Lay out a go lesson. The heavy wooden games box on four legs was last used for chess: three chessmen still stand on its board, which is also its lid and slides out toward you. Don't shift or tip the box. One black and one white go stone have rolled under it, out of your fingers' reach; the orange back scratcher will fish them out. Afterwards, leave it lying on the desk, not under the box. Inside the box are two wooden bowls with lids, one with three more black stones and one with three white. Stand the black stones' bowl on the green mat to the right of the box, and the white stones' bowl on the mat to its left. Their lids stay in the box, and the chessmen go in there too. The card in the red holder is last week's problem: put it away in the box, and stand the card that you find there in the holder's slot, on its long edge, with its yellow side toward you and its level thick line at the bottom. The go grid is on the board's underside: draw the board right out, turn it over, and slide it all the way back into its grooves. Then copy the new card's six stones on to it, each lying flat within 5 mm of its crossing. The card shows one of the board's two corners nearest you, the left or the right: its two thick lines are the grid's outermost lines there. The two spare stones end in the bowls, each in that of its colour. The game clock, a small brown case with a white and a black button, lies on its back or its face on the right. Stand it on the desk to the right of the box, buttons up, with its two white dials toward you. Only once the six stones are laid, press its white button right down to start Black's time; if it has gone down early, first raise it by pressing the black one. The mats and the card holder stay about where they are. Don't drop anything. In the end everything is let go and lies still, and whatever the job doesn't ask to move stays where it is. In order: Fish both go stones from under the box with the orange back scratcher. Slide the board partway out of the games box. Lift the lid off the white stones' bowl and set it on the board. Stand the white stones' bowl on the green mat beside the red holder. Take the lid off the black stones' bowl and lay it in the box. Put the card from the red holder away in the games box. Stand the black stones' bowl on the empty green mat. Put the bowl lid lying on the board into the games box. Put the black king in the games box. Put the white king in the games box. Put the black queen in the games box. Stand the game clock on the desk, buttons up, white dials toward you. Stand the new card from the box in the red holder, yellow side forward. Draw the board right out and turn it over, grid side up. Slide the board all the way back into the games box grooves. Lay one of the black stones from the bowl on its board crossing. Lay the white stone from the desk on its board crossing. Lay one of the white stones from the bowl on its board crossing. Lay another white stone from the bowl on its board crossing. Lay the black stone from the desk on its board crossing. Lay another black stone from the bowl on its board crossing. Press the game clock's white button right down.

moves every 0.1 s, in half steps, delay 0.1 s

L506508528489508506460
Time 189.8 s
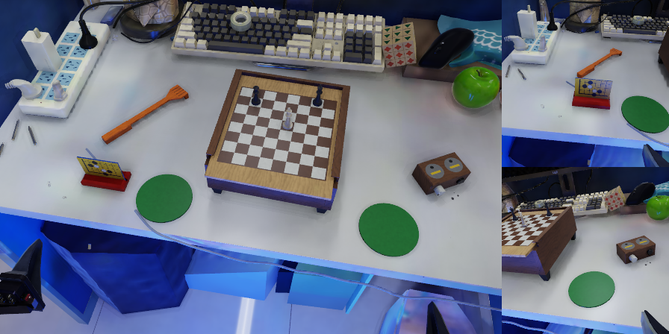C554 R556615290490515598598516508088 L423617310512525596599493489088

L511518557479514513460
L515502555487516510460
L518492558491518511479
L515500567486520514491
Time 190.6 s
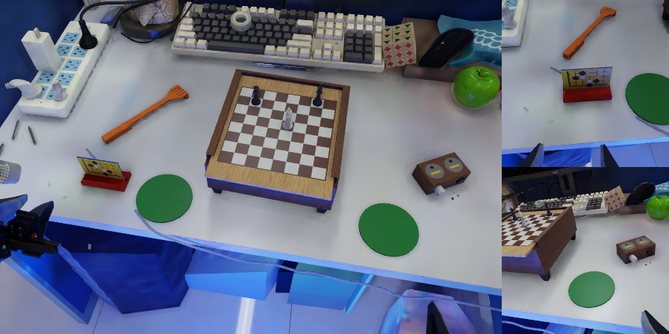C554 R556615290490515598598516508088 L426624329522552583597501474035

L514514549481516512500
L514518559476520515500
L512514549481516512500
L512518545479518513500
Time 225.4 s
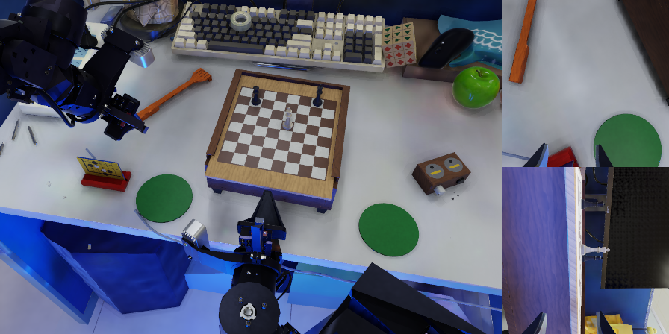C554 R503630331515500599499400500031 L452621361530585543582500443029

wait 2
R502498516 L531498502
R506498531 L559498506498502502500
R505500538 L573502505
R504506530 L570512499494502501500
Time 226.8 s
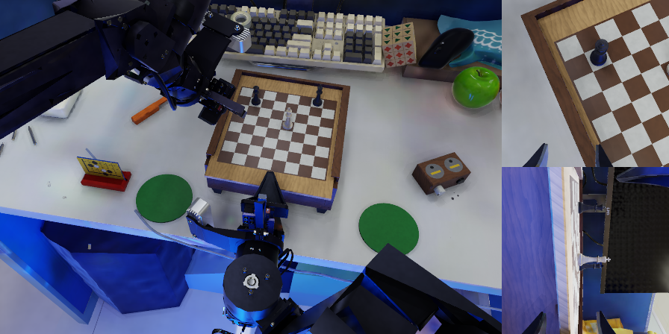C554 R504629339515500599499400500031 L486618366532585542580500440029

R499504504 L566512496494500503500
R500504502 L566512499
L563512500496500502500
R500500500500500500469 L533516494495502505500
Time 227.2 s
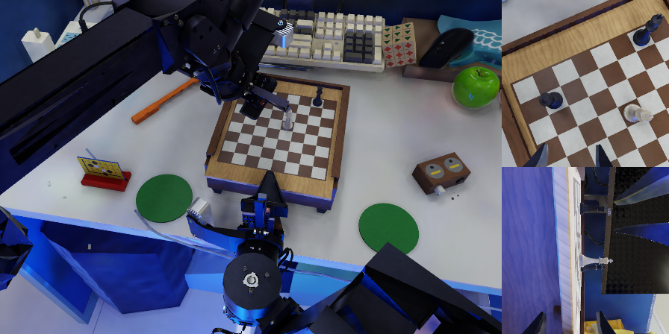C554 R504629339515500599499400500031 L502618368533585542579500439029

R500500500500500500469 L507514493495500505500
R500500500500500500483 L494510497
R500500500500500500495 L496510499
R500500500500500500495 L498512496
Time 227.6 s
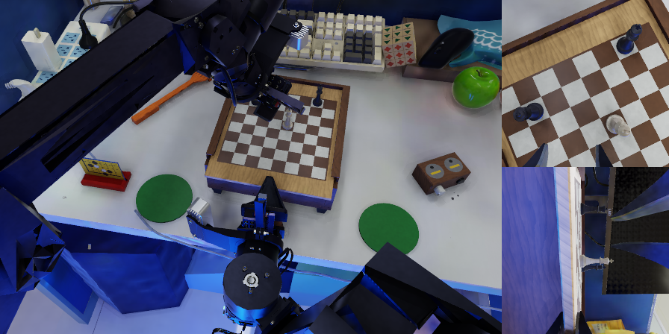C554 R504630339515500599499400500006 L503619367532585541579500439029

R500500500500500500495 L498510498
L498508498
L500504498
R499500492 L500504498
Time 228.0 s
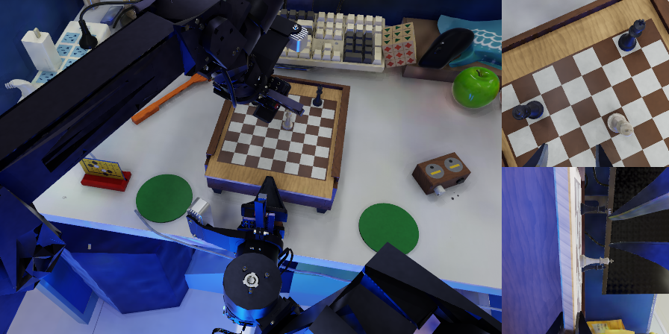C554 R504630339515500599499400500006 L503619367531586541579500439029

R496500484
R496500472
R491500459
R489500449
R489500447
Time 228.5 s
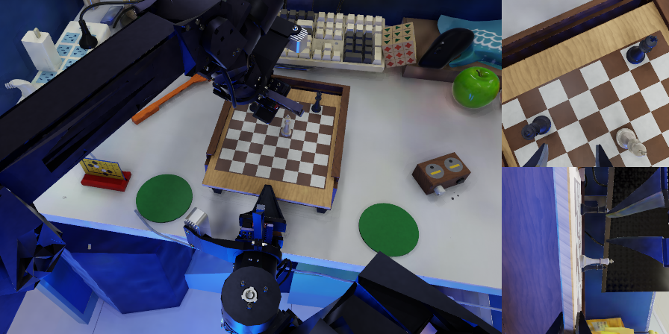C554 R503630333514500599499400500006 L503620367531586540579500439029

R489500445
R487500445498500498495
R489500445
R489500445
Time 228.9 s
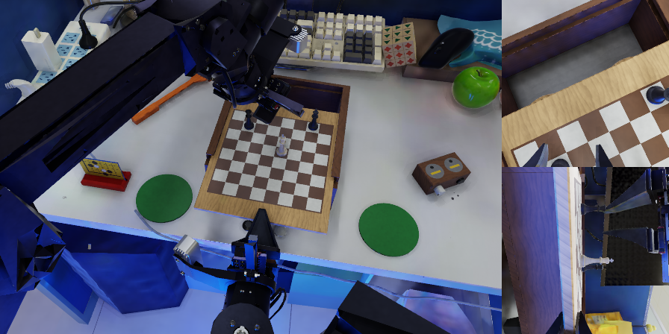C554 R501630324515500599499400500006 L503620367531586540579500439029

R489500445498502498495
R489500445
R491500445496502499495
R491500445
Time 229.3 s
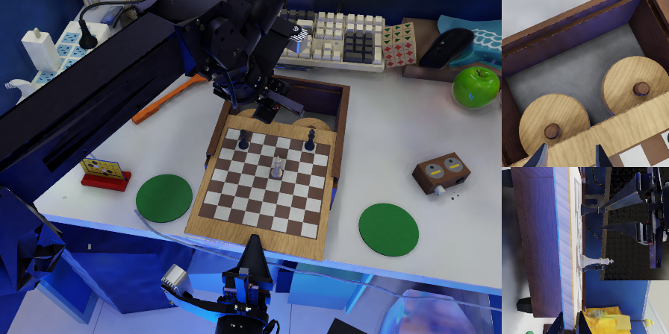C554 R498629315515501599500400501006 L503620367531586540579500439029

R491500445
R491502447496500499495
R494500452
R495502458
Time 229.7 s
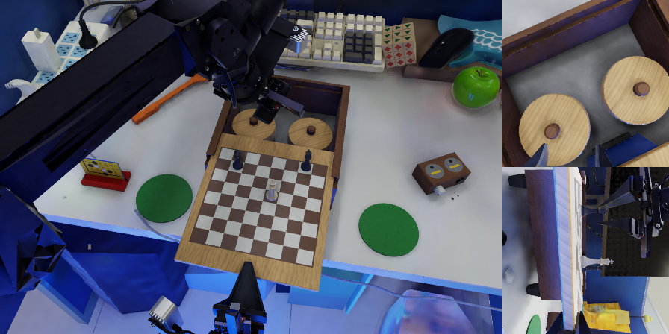C554 R496629305514502599500400502006 L503620367531586540579500439029

R496504468
R499502474
R500506484
R501510492
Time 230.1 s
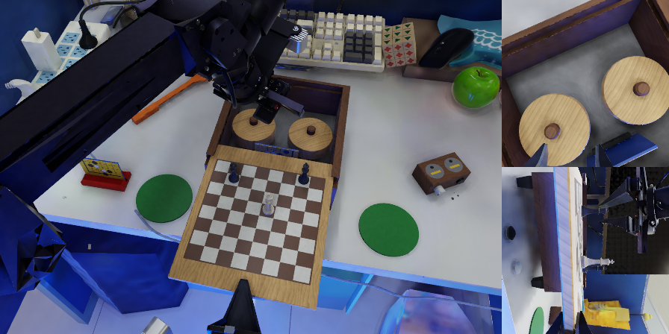C554 R495629300514502599500400502006 L503620367531586540579500439029

R501512496498502498514
R503514496498502498505
R503510496498500498517
R502506498500500500513
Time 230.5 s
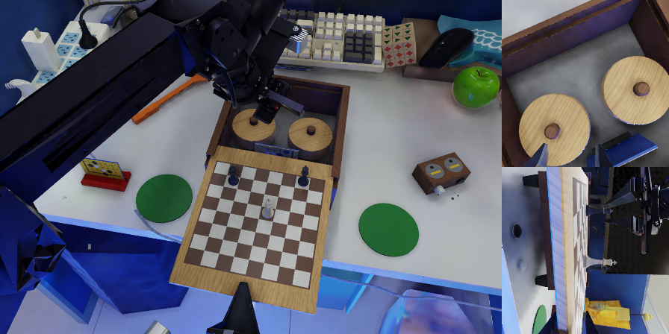C554 R495630299514503599499400503015 L503620367531586540579500439029

R498504486496500501509
R497500474492502503500
R498500466490502501500
R502504466490502501500
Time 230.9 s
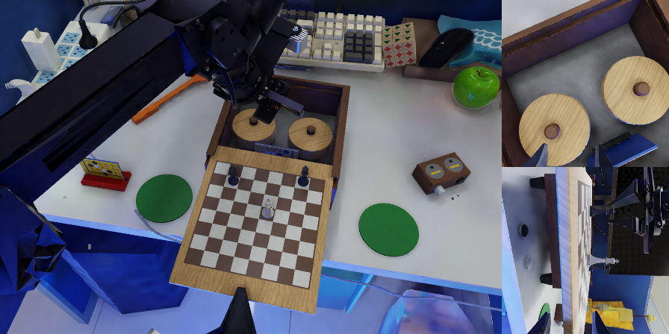C554 R494631297514506599500400507025 L503620367531586540579500439029

R507476475478504503500
R510446485469504508500
R519454490474504505500
R540482465479508509500
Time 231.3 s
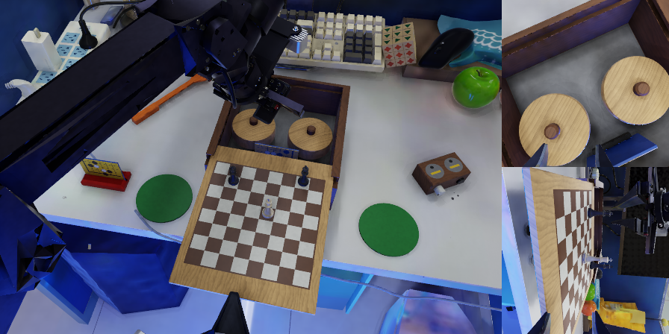C554 R493622293514522597506402521025 L503620367531586540579500439029

R547494445480512517500
R539486455486510518500
R549488475489514522500
R555490489487516528500
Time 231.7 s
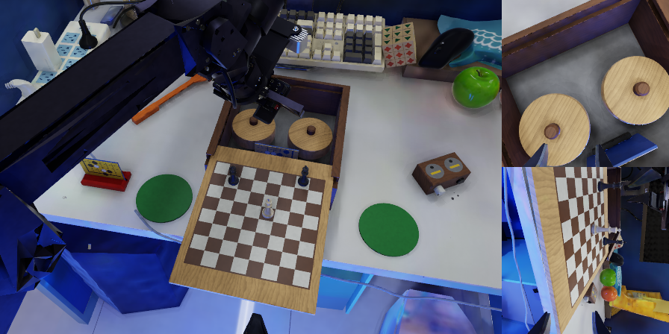C554 R499622286516533593515406531025 L503620367531586540579500439029

R566490510486518532500
R568496530484518532500
R560498547484516532500
R553498552485512528500
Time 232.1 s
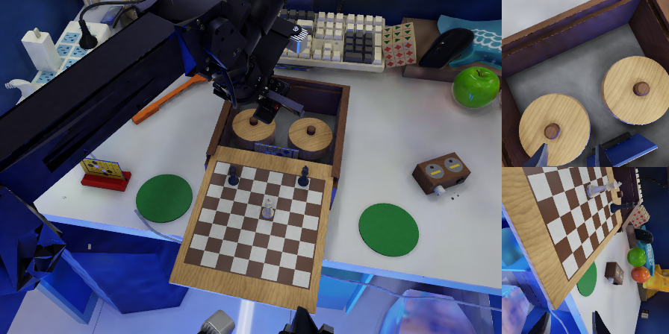C554 R511621289519546587539416537025 L503620367531586540579500439029

R535498538490508519500
R537498538490508519500
R544500545487508522500
R540498541490508519500
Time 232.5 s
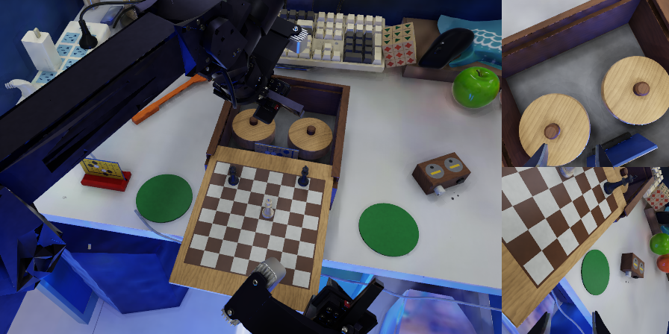C554 R520621297517557581555427540025 L503620367531586540579500439029

R535500540490506519500
R544502545487508522500
R540498541490508519500
R536496542491508521500
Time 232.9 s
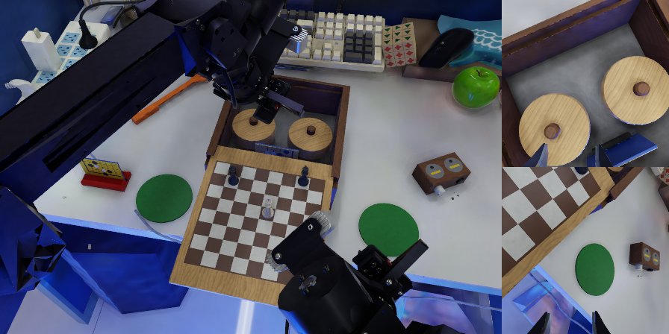C554 R530621306514566574569440540025 L503620367531586540579500439029

R540494547489508524500
R536494542491508521500
R534498542489506522500
R540500547487508524500
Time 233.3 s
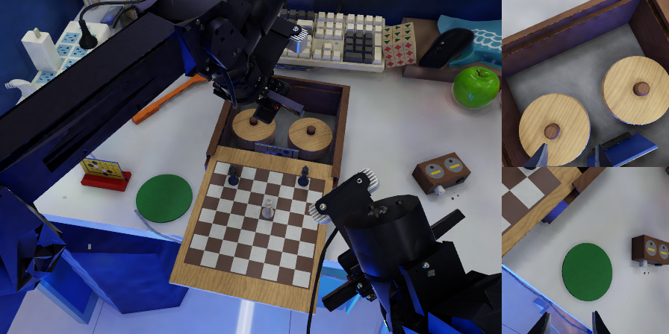C554 R536621313509572569579453539025 L503620367531586540579500439029

R537498540490508519500
R535500538488506520500
R542502543485508524500
R539500537488508520500
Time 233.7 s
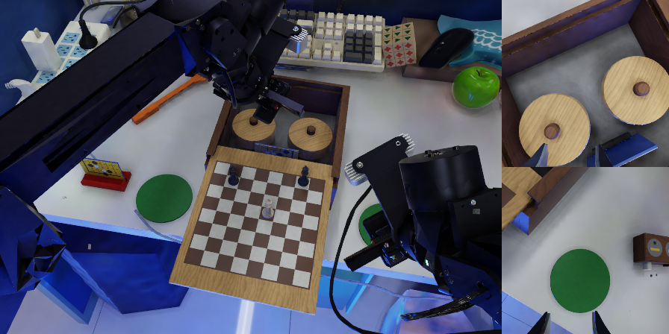C554 R544621322502578563588468536025 L503620367531586540579500439029

R535500536488508520500
R533500536487506522500
R537500536489508522500
R520502518492504513500
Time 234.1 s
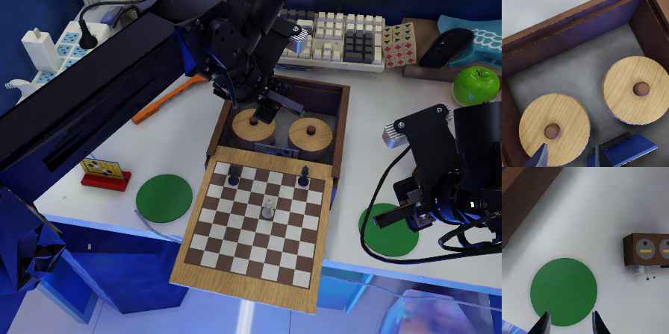C554 R553621331495582557594484531025 L503620367531586540579500439029

R512500515493502511500
R514500516493504511500
R516500518493504511500
R516500512495504509500
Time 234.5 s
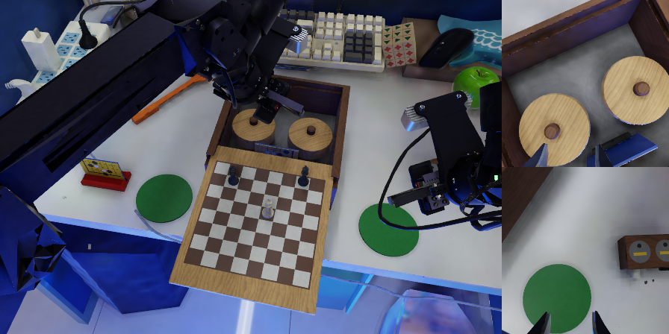C554 R556621334492584554595491529025 L503620367531586540579500439029

R509498511495502509500
R509498509495502507500
R507500509495502507500
R509500509497502506500
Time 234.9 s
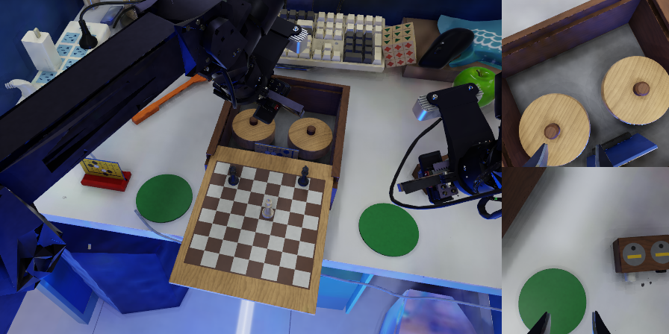C554 R559621336489585552596496527025 L503620367531586540579500439029

R507500509497502506500
R504498503
hold
hold
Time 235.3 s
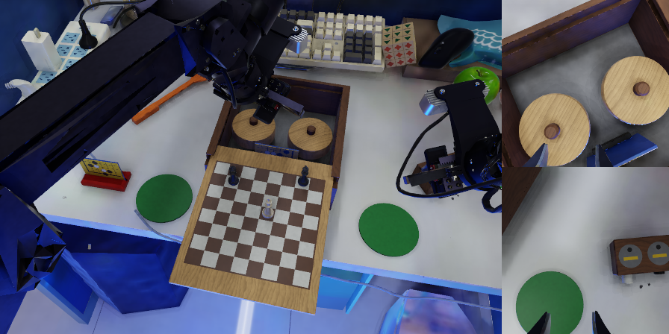C554 R560621338487585551597499526025 L503620367531586540579500439029

hold
hold
hold
hold
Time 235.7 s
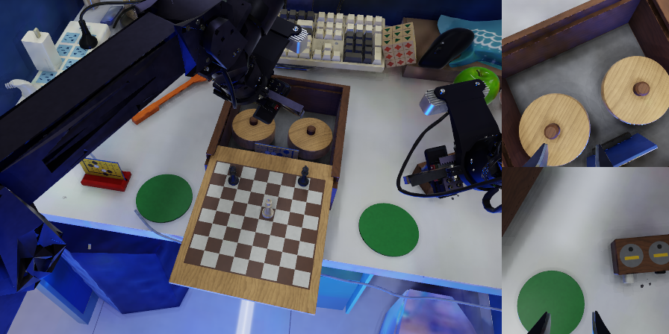C554 R560621337487585551596499526025 L503620367531586540579500439029

hold
L494504503500486500500
L489510506498470500500
L487508508500460498500
L485506508502458498500
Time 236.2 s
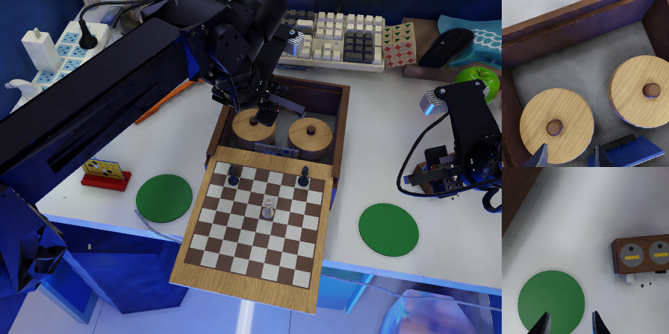C554 R560621337487585551596500526025 L502622367526587542585500448029

L483512510502458498500
L486508514502458498500
L490526517502466498500
L492550517500476500500
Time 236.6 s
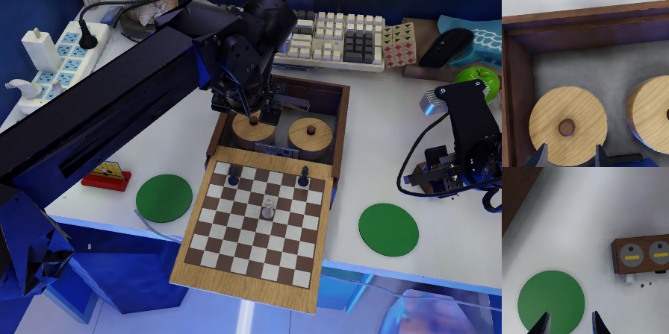C554 R560621337487585551596500526025 L500625368515587548595500470029

L496546515500486500500
L500528514502494500500
L500510512
L498506512
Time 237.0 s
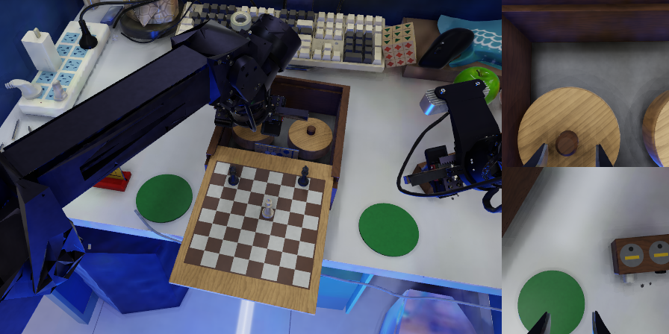C554 R560621337487585551596500526025 L499633370511587548597500477029

L495504509
L495502507
L497500506
L495500505
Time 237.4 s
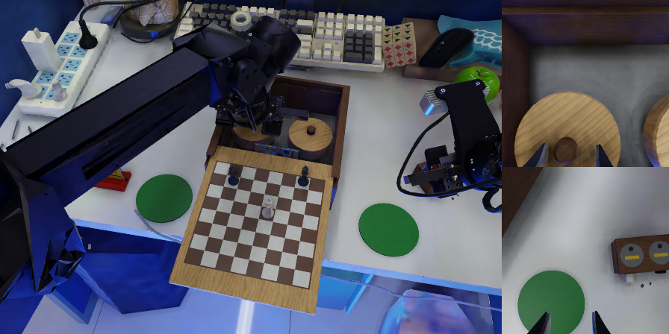C554 R560621337487585551596500526025 L500633370511587548597500478029

L495500505
L495500505
L494500503502498500471
L494500503502498500471
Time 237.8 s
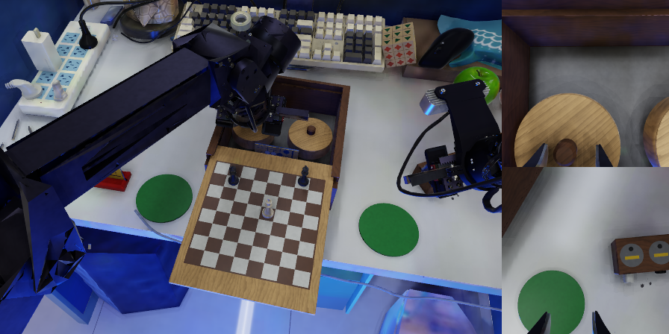C554 R560621337487585551596500526025 L500633371511587549598500478023

L498500500500500500484
L500500498498500500488
L500500498498500500488
L502500500500500500488
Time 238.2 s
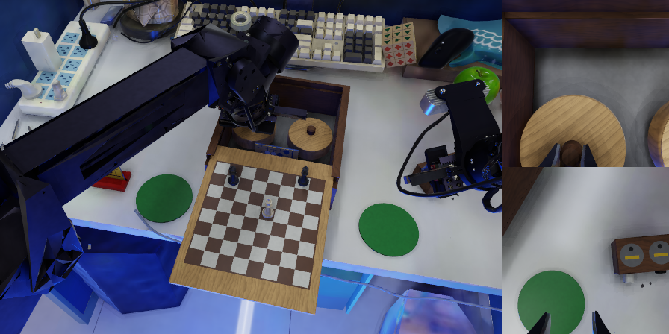C554 R560621337487585551596500526025 L499633371510586549598500479014

L502488500
L502476498
L496442484
L492414469
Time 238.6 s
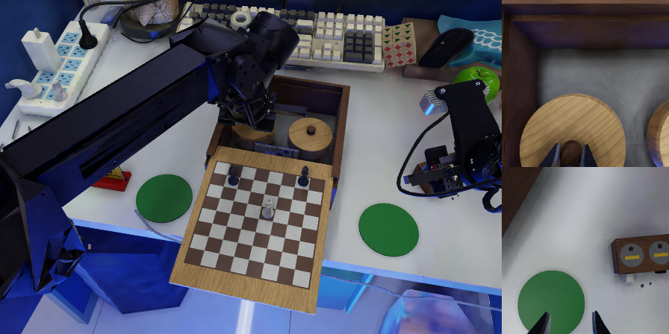C554 R560621337487585551596500526025 L498630370510587548598501479014

L488426457
L491446459
L492474469
L495484478
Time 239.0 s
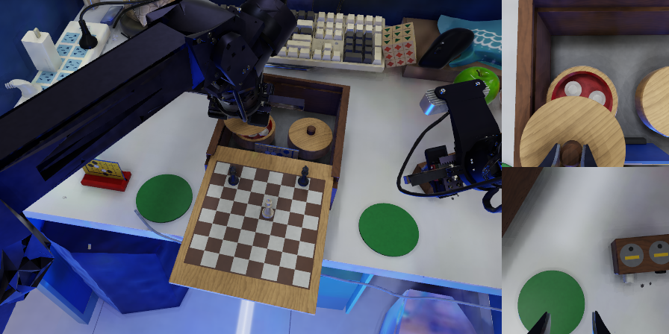C554 R560621337487585551596500526025 L495622362510588547598501478014

L498480484
L498476488505500495490
L499478490
L501482490
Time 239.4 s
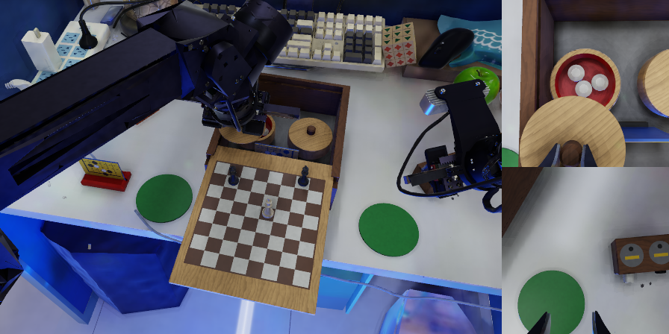C554 R560621337487585551596500526025 L494621359510588547598501478014

L500482488
L502482488
L503482496
L504484501
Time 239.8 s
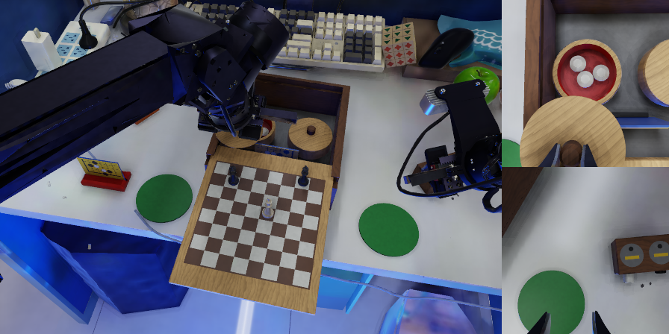C554 R560621337487585551596500526025 L493620357510588547598500478014

L504486501
L504486501
L504486501
L504488501
L502492502
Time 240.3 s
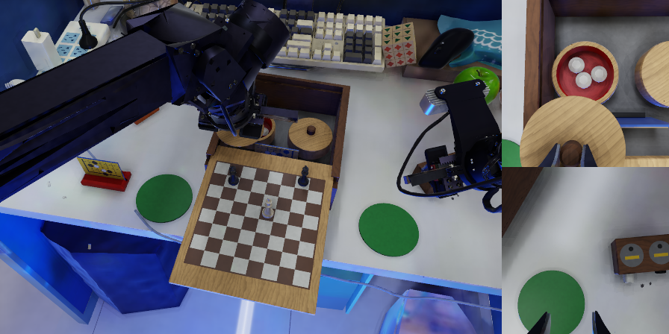C554 R560621337487585551596500526025 L494619357511587548598500478014

hold
hold
L497470476
L494442452
L489440433498502502490
